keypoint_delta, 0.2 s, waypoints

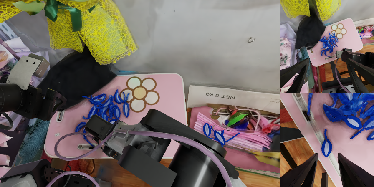R -156 704 134, -21 97 11, 46 0 89, 48. L -283 402 203, 19 88 45, 93 -1 -37, 89. Camera 1030, -9 89 44, 99 10 0

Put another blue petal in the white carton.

R497516496497500501507500505 L500500500504500498496500501
